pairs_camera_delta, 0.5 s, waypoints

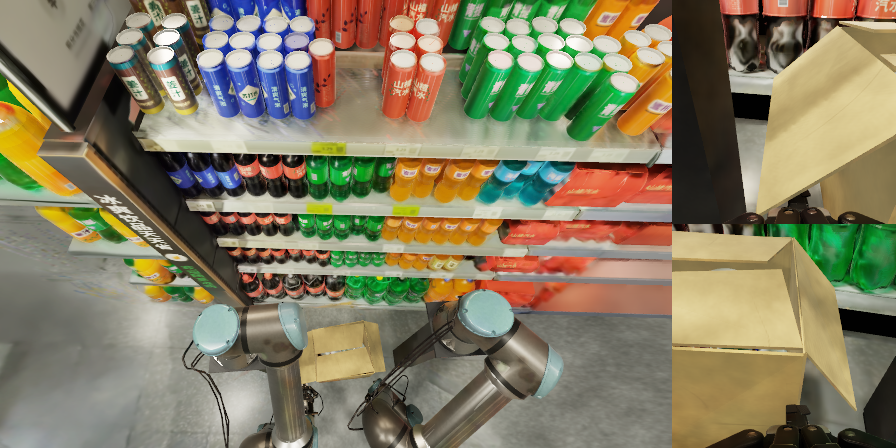R 181 744 1547, -12 -33 94, 98 -17 6, 1. L -153 761 1605, -11 -54 84, 99 -12 6, 0. Camera 2001, 0 -45 -89

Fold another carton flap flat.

R: position x=+50 y=+18 z=+83 rotation rx=+12.5 ry=-4.2 rz=-0.1 grip=-1 | L: position x=-16 y=-50 z=-101 rotation rx=-2.7 ry=+0.3 rz=+0.0
